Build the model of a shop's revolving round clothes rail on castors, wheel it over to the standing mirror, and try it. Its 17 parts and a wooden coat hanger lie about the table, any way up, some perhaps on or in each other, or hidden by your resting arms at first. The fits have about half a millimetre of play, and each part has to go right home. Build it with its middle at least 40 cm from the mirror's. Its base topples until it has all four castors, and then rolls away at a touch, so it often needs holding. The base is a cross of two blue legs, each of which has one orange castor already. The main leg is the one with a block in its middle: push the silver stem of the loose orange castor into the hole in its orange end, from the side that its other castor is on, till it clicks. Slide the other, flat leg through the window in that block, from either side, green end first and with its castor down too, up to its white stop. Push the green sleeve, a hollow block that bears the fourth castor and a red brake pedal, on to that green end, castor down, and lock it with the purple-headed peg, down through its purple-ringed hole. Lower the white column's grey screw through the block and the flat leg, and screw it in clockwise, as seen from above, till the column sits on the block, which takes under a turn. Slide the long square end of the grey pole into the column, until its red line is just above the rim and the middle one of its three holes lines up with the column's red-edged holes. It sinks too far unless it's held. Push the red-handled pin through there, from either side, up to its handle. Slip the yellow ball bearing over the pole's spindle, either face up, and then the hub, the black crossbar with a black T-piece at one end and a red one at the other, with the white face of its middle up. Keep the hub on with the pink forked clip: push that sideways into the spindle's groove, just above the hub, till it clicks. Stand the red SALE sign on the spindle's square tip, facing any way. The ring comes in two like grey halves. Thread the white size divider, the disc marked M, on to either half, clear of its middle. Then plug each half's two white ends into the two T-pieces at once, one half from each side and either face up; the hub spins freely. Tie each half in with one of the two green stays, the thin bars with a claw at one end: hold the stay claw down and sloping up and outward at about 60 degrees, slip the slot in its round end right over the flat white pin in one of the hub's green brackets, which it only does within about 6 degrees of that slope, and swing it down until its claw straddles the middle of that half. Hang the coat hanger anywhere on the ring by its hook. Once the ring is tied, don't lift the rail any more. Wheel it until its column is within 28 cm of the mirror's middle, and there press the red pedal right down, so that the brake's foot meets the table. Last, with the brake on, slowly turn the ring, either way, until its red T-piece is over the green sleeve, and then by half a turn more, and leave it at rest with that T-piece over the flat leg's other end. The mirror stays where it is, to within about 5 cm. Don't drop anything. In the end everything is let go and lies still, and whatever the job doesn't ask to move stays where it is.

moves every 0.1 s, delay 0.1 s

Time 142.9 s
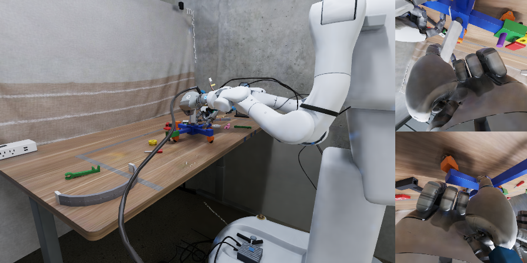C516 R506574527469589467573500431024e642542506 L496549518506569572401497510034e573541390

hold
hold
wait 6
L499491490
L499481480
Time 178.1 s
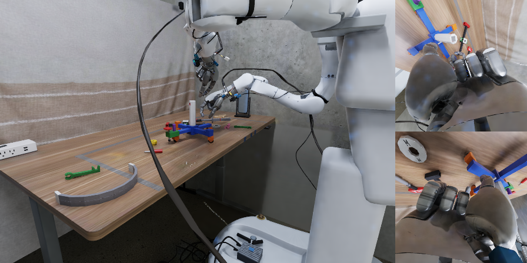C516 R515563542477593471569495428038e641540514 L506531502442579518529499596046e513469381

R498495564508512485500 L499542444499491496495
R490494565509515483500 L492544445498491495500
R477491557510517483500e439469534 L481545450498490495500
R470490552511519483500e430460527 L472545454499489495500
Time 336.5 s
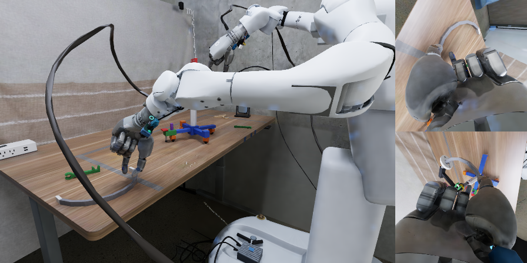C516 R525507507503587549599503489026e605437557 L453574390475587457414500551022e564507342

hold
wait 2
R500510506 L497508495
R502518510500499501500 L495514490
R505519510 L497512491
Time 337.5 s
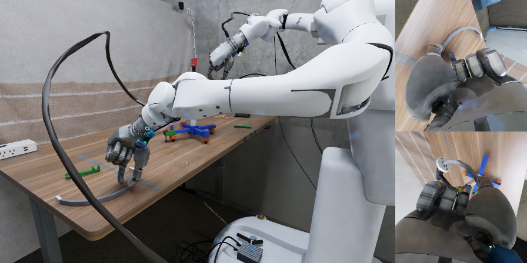C516 R525515510500587549599505491026e607440560 L451580386475587457414500550022e563508343

R502507506 L499505498
R501507505 L498505498
R502509505 L498506497
R501509504 L498505497
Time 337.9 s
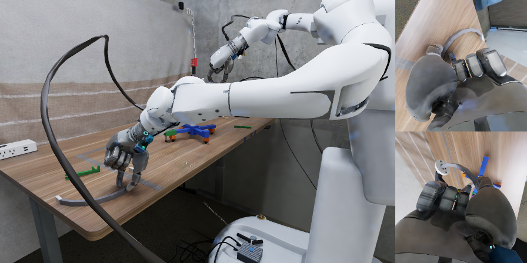C516 R525517512500587550599506491026e608441561 L450582384475587457414500550022e562508343

R501509504 L499505498
R501506503 L500503499
R501504503 L500502500
R501502502 L500502500500501500489
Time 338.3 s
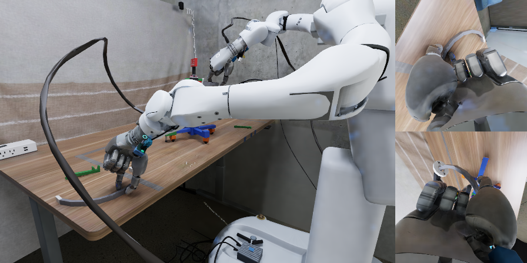C516 R525519513500587550599505491026e608442561 L450584384475587457414500550022e562508343

R501502502 L500502500500501500489
R500502502
R500502501
hold
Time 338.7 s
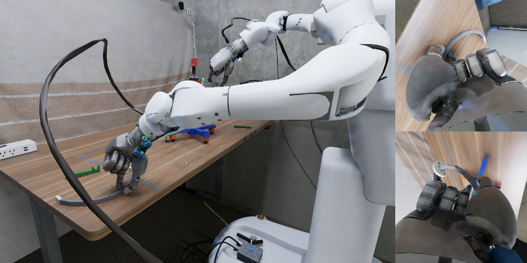C516 R525519513500587550599505491026e608442561 L449585384475587457414500551013e562508343

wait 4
L500501500
L500502500
hold
L500502500
hold
L500502500
L500500500
hold
hold
hold
R500500500500500501472 L500500500500500500488
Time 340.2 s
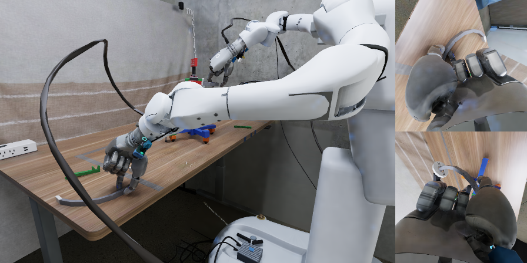C516 R525520513500587549599505491026e608442561 L449585384474587457414500551013e561508344

R500500500500500501472 L500500500500500500488
hold
hold
hold
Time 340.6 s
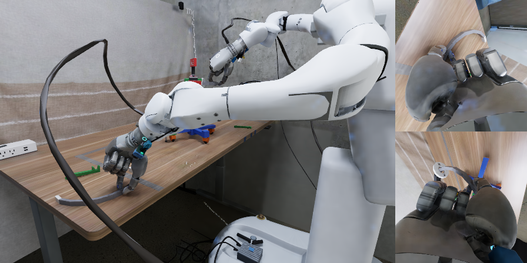C516 R525519514499587550599506491007e609442561 L449585384474587457414500551006e561508343

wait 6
R500498500 L500487501
R499496500 L501474502
R499496504500496500496 L502466508500504501498
R499497509500492501496 L504466514500507501498
R499497514500490501496 L509467524500510501498
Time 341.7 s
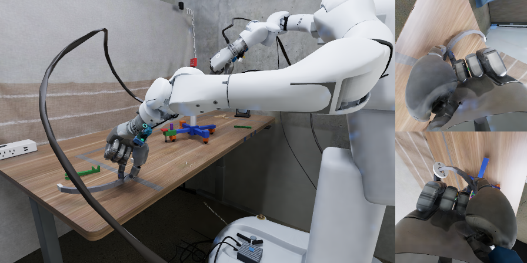C516 R525519514498587550600505496007e612442563 L451576387473587459416500554006e561505342

R499497516500489501496 L512468532501513501498
R497497518500488501496 L516469539501516501498
R496497521500487500496 L516469541501517501498
R495497523500486500496 L517469543501518501498
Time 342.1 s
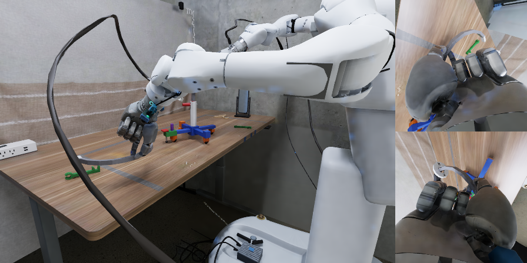C516 R525519519487587548598505518007e628445568 L458562403465588467430499572006e559500340

R494497524500485501496 L516468543500517501498
R492497525500484501496 L515467543501517501498
R491497526500483501496 L516469544501518501498
R489497526500483501496 L517470543501518501498
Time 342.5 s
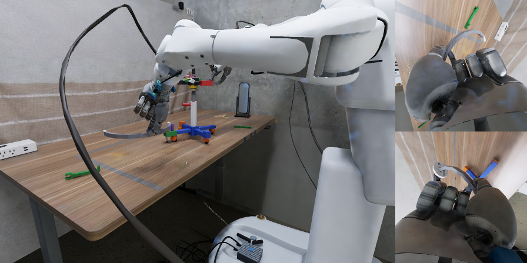C516 R523519526474587542590506543007e637446569 L465550420458588478450498587006e552493341

R487497526500483500496 L517470544501518501498
R485497525500483500496 L516470544500517501498e476486513
R484497523501483501496 L516470543500517501498e474488515
R484497519501483501496 L516469545501518502498
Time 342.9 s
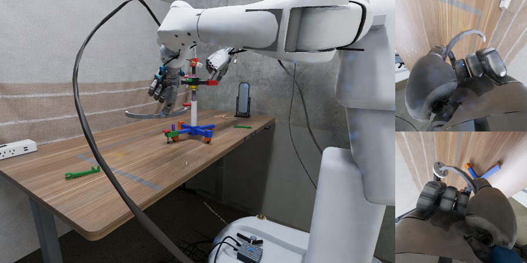C516 R519519533465587534577506563007e635445569 L472540435454588489470497595006e544486344

R483497517500483500496 L515468545501518502498
R482497515500484500496e467502495 L516469544501518501498
R482497513500486500496e467504494 L515469543501517501498e467515534
R483498509499487501496 L514469544502516501498e467520539
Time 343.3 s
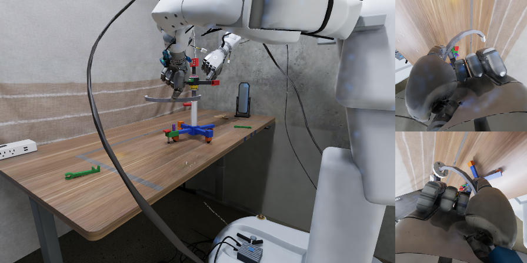C516 R514519539458587525559505581007e624444567 L479529452452588501495496600006e533480352

R484498508499488501496 L513468546503515501498
R486498506500490500496 L510474537502511502498
R487497504500491500496 L509481531501509502498
R491497502500495501496 L507490523500505501498
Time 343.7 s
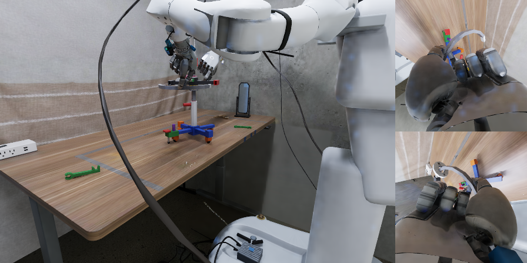C516 R509519542454587517544506590007e613445564 L485520468453587512514494599006e523485365

R495498501 L505494520
R497498500 L504498517e494493507
R498498500 L505498517e495493506
R498498501 L503499509
